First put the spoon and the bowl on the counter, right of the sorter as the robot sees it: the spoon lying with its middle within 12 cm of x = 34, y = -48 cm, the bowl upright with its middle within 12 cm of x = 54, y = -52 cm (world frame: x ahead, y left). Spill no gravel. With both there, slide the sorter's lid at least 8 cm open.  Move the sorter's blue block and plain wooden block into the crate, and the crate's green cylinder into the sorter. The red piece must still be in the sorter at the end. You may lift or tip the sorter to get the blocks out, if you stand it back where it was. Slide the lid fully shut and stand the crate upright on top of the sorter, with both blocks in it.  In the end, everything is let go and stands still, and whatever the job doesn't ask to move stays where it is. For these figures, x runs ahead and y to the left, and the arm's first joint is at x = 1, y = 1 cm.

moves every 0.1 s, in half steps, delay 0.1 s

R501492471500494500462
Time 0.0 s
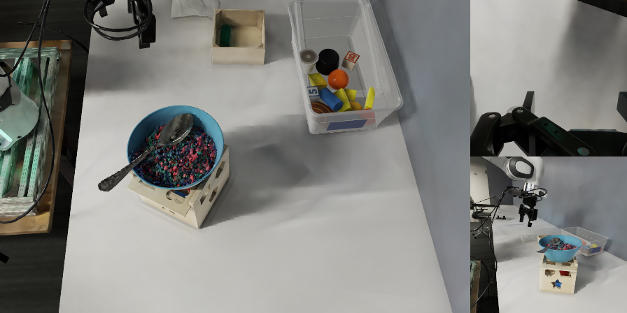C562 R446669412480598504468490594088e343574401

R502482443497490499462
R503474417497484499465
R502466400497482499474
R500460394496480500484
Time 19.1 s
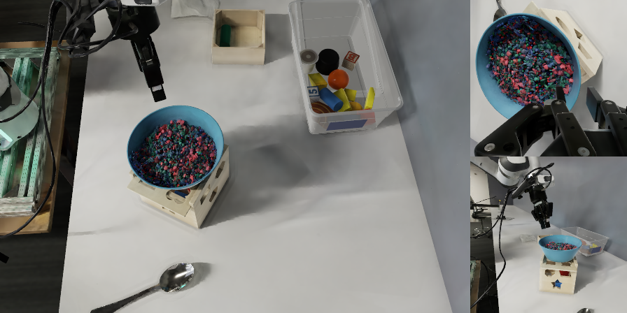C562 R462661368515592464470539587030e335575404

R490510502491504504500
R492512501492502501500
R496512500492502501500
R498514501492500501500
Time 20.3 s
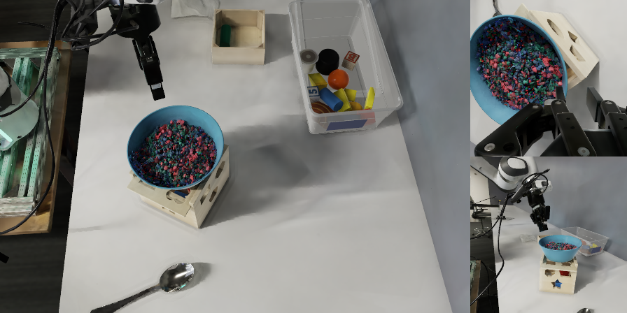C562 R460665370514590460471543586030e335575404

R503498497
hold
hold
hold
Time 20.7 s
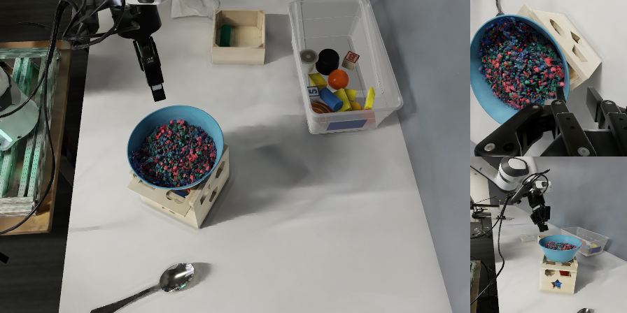C562 R461665369514590459471544585030e336575404

hold
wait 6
R503518490
R503532481
R505532481
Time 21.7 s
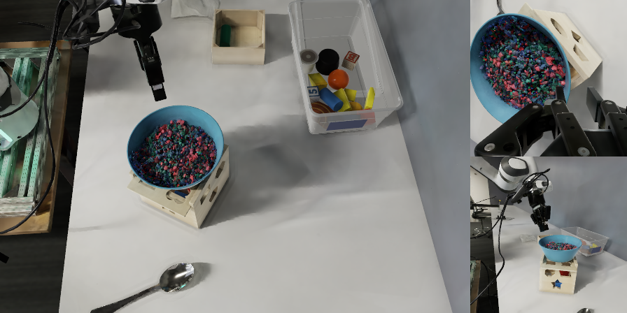C562 R461666369514590458471544585030e337575404

R505538476
R504540477
R502538478
R499536481
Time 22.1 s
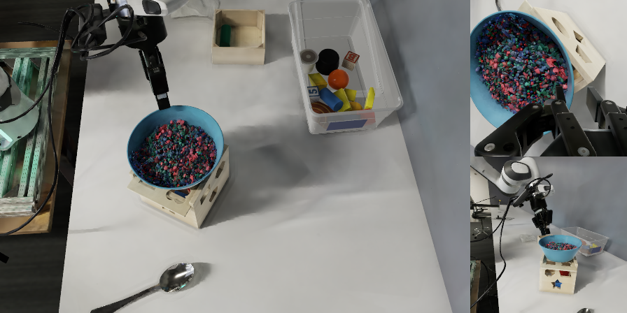C562 R462670367513590458471544585030e340574404

R498530484
R498526484
R498524484
R498524484
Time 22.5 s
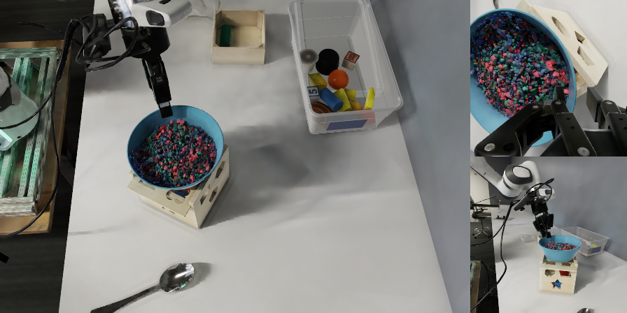C562 R463673365513590458471544585030e343574404

R497524486
R495520489
R494514492
R494510492
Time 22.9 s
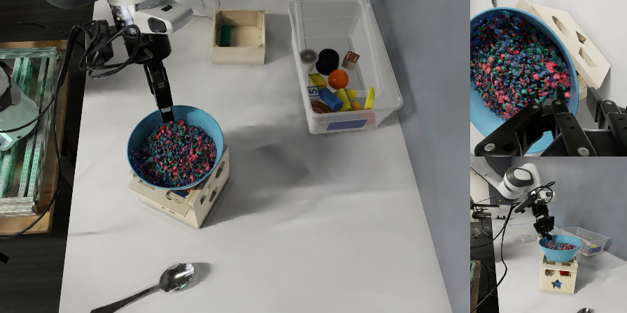C562 R463676364513590458471544585030e344573403

R494506492
R494506492
R493506494
R494504496
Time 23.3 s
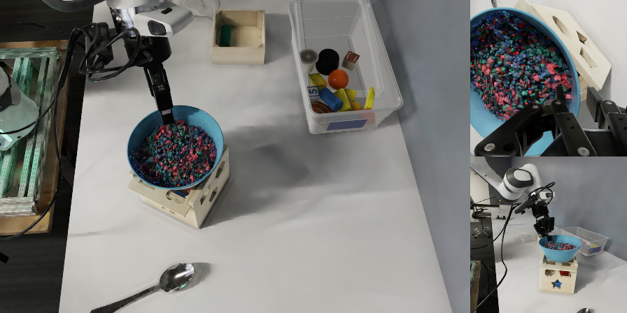C562 R463676363513590458471544585030e344573403

R496500500
R496496502
R498494501
R498494501
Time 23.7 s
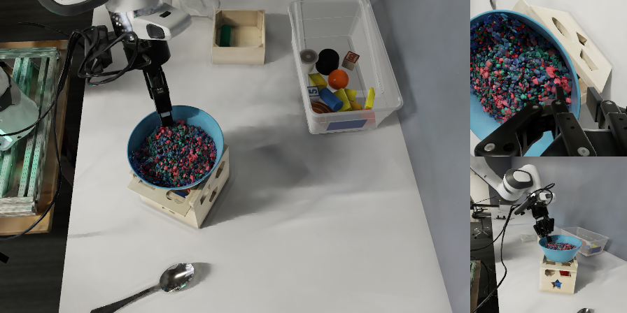C562 R463677363514590459471544585030e344573403

R496496502
R496498502
hold
hold
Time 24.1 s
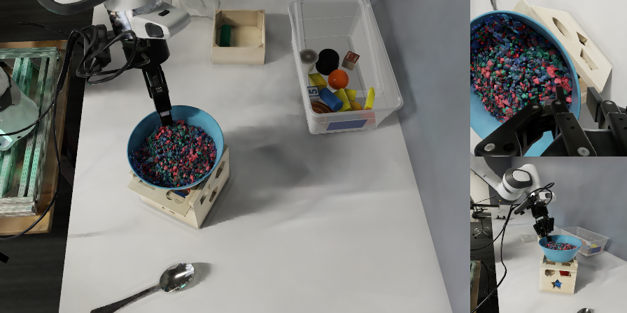C562 R463677363514590459471544585030e344573403

hold
R500500500500500500470
R500500500500500500470
R500500500500500500472
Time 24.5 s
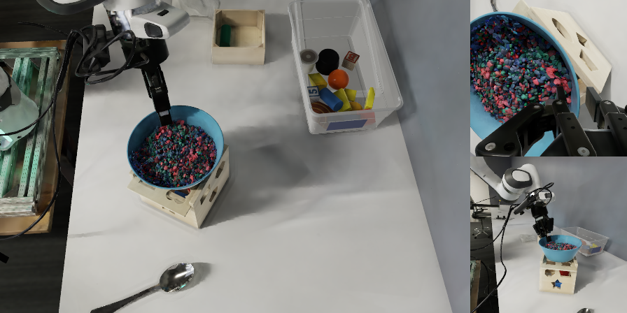C562 R462677363514590459471544585018e343574403

R500500500500500500482
R500500500500500500491
hold
hold
